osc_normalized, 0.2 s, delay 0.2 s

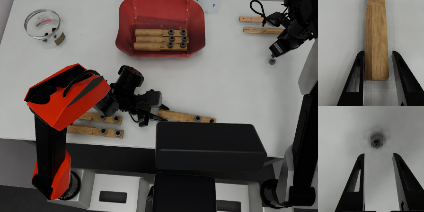R 445 -352 62, 10 -1 -99, 53 -84 6, 31. L 225 30 15, -11 -86 -50, -99 12 0, 32. Camera -41 48 800, 35 0 -94, 4 -100 1

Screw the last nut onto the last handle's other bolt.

[0.000, 0.000, 0.000, 0.000, 0.000, 0.000, 0.42, 0.000, 0.000, 0.000, 0.000, 0.000, 0.000, 0.38]
